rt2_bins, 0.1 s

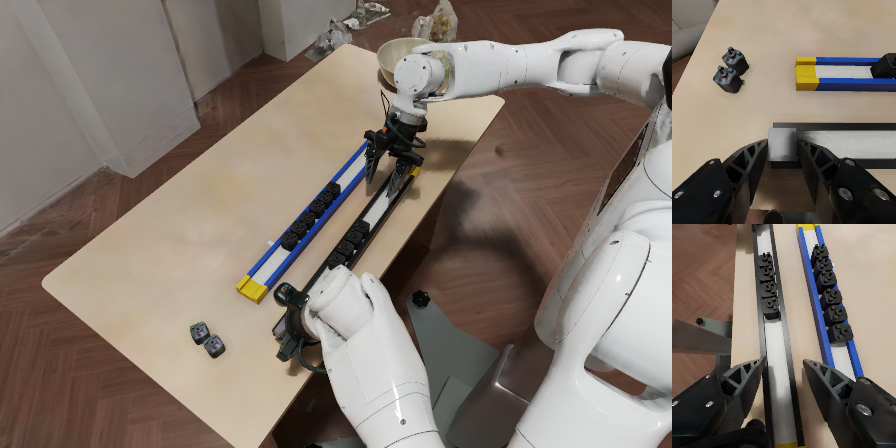R 448 -115 69, 2 43 -90, 100 -6 0, 50. L 395 270 34, 50 4 -87, 9 -100 0, 33. Camera 117 498 799, 37 -50 -78, -80 -60 0

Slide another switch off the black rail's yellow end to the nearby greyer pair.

0 126 135 128 128 129 132 102 128 128 128 128 128 128 198
